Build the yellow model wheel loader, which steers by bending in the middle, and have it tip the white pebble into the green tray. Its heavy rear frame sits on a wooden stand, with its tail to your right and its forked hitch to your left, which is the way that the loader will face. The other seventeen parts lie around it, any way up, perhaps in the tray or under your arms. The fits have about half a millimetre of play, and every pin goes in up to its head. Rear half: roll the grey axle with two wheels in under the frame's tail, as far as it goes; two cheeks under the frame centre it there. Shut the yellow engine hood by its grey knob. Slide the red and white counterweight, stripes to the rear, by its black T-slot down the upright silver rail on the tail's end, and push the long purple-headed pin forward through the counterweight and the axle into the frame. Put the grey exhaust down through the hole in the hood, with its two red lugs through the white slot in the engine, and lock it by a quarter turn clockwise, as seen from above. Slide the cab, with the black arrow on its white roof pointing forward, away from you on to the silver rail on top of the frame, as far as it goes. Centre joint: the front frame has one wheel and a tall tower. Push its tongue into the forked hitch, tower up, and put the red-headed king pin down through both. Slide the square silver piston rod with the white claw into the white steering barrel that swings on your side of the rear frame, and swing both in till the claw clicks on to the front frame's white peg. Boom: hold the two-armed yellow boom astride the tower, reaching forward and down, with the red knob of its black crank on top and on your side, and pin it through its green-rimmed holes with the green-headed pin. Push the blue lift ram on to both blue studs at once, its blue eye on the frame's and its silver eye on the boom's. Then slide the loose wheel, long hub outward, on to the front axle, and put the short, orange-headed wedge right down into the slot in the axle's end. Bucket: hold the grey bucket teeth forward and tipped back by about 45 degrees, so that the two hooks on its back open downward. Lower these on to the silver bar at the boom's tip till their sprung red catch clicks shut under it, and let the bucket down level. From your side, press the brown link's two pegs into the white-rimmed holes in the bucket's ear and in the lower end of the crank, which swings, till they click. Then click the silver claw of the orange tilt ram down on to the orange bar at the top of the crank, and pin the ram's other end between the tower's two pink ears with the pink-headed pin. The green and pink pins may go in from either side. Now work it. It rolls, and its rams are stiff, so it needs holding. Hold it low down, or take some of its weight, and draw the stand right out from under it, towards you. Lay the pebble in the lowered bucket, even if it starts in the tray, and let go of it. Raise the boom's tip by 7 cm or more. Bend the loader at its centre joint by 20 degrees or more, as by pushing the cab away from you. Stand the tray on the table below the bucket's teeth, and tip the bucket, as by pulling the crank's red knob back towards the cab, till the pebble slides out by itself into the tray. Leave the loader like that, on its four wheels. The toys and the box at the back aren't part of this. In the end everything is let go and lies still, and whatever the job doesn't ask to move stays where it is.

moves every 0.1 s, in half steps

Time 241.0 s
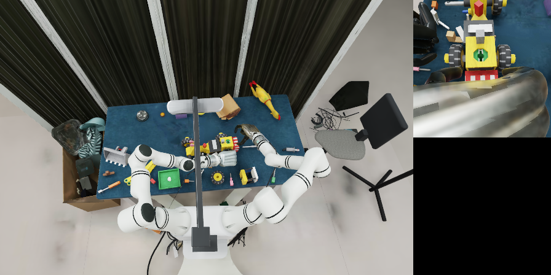C563 R542803404431572494488498599062e607721332 L526817376497596526600500509027e433730348

R499510490
R499510490
R499510490
R499510490
R499510492
R499510492
R499508492
R499508492
R499508492
R501508492
R501508492
R500508494
R500508494
R499508492
R499508492
R499508492
R500508494
R500508494
R500506494
R499506494
R499508494
R499508492
R527518494496500496495 L474484500500494494505
R552526496497500492495 L448470500501486490505
R568530500497502488500 L436464503501482488500
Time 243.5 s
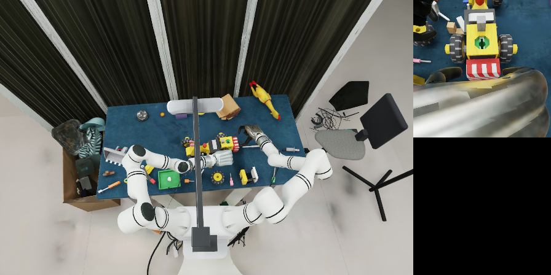C563 R549806404433574493489499599062e609722330 L520813375500596527599495515028e426730346

R536520497499500494500 L462480501501490492500
R536520497499500494492 L460482501500490494505
R550526496499498492492 L446472498501486490505
R564532497497500490500 L434468500503482488500
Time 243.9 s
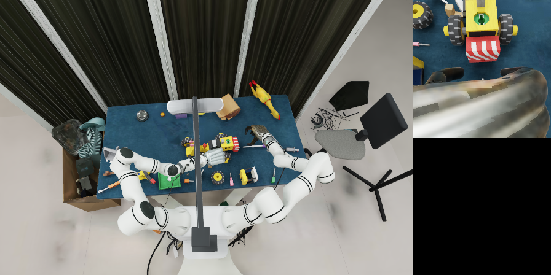C563 R559810405437577494489499599056e611723327 L510808375504596527596489524029e415729342

R537524495497500492500 L460482501503488492500
R535520495499500494493 L460484501501488492505
R548526496499500494493 L444478497501486488505
R566534498497500488500 L432474502501482486505
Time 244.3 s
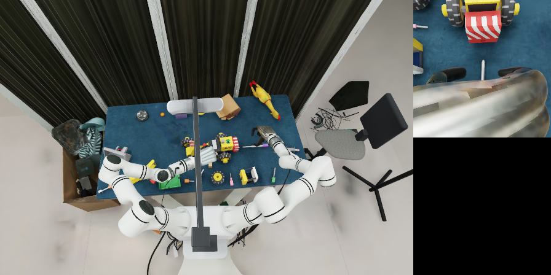C563 R569813405441580495490499600049e612725324 L499804375509596528592482534031e403731335

R537522495497498492500 L460484503501488492500
R537520495499500492496 L460484503503488492505
R550526498499500492500 L444478497503484488505
R564532497497502490500 L428478500501480488500
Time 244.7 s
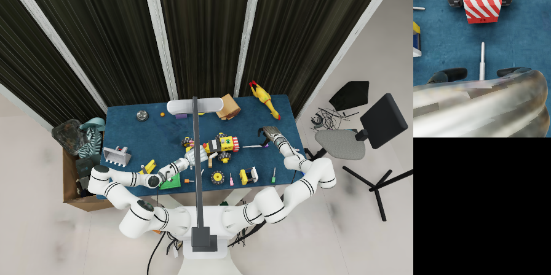C563 R578817406445583495491500600045e613727323 L489800374513595530587475543033e393733324

R539524493497498490500 L458484500501490492500
R537524495499500494500 L458486502502490494505
R552528498499500492500 L444482499503486490505e467496443
R564532497499500488500 L430478500503480488505
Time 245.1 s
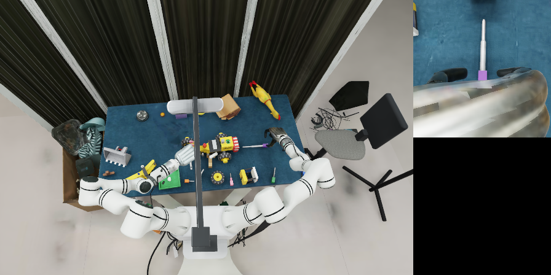C563 R588821407449586496492500600045e612729324 L478796374517593532580468551034e386733313

R534520497499498492500 L456486500502488494500
R515530493499498494500 L458490498501490492506
R510546495 L442484499503486488505
R515556493497500494500 L423480504505480490500
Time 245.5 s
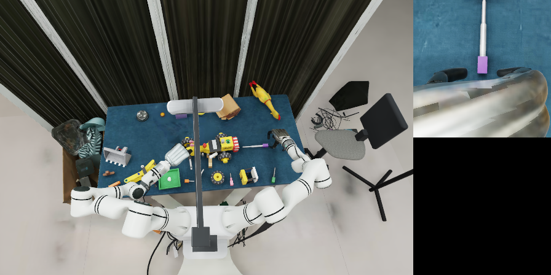C563 R593827407453588496491500600045e611733325 L468793374521592534571462559036e382730303

R508536495497500494500 L454490502502488496500
R500512496 L458490498502490496506
R502506496 L442484495501484490506
R502506494 L426482498503480488500
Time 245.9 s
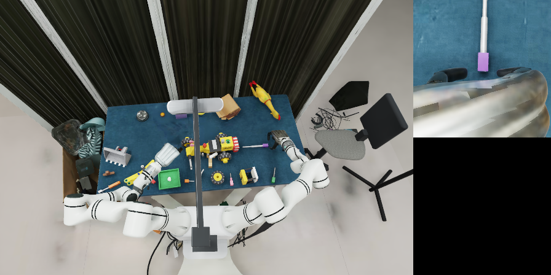C563 R593829407454589495491501600045e610735326 L457790373524590537562457566038e379727296

R502506494 L456492500502490494500
R502506496 L456494500502490496505
R502506496 L440486497501484490505
R502506496 L424486498503480488500
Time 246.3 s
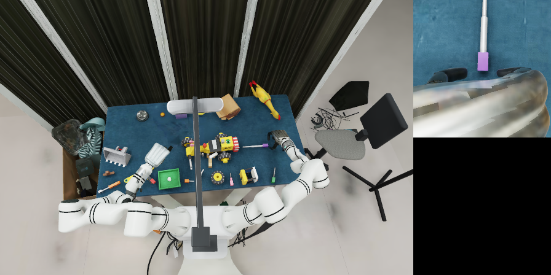C563 R594829407454589495491501600044e610735326 L446787373526588540551452571040e378723290

R500506494 L454492500502488494500
R500506494 L456494498500488494505
R502506496 L442488497501484488505
R504506496 L426486498503482490500
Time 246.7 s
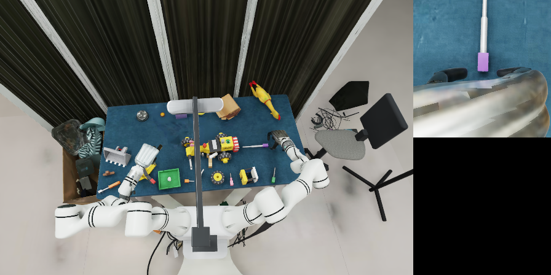C563 R594829407454589495491501600044e610735326 L435785373529585544539448576041e378721285

R502506494 L454492498502490496500
R500506494 L454494498500488494500
R500506494 L440490497501484488500
R502506496 L424490498501480490500
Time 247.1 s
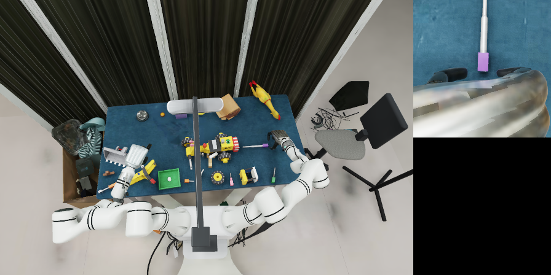C563 R593829407454589495491501600044e610735326 L424783372530583547528445579041e378719281

R502506496 L456494498500488496500
R502506494 L456494500502488494500
R500506494 L438490499503484488500
R500506494 L424490498501480488500e501490492
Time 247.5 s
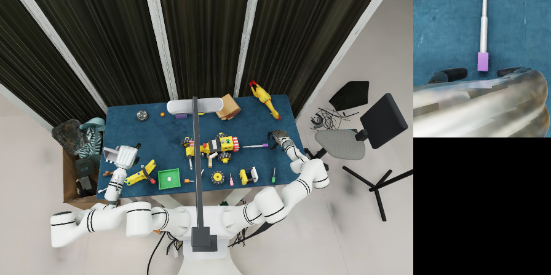C563 R593829407454589495491501600044e610735326 L413781372531580551515443581041e378718279

R502506494 L454494498500488494500e500490500
R502506496 L456498498500488494500
R502506496 L440496499501484488500
R502506494 L428498498501482488500
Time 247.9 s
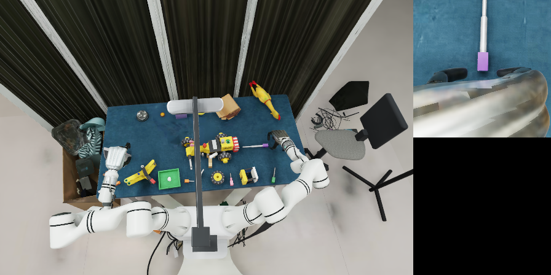C563 R594829407454589495491501600044e610735326 L402780372532578554502442582041e378716277

R500506494 L454498498502488494500
R500506494 L464500499502490496500
R502506494 L466502499500490494500
R502506496 L462502499500490496500
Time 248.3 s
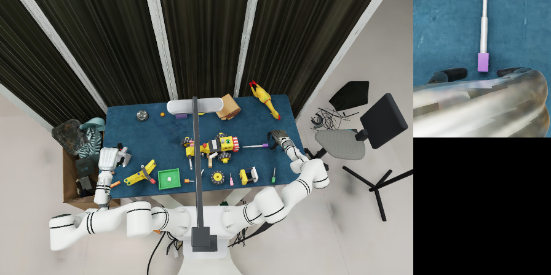C563 R593830407454589495491501600044e610735326 L394780371531576557493442581041e379717276

R502506496 L472502500500492496500
R502506494 L476502500500494496500
R502506494 L482502499500494496500
R502506494 L482502499
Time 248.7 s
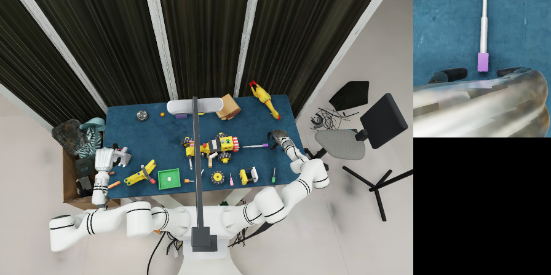C563 R593829407454589495491501600044e610735326 L390780371530575559488442581041e379717276

R502506496 L484502501500496496500
R502506496 L484500501
R502506494 L484500499500496498500
R500506494 L490500499
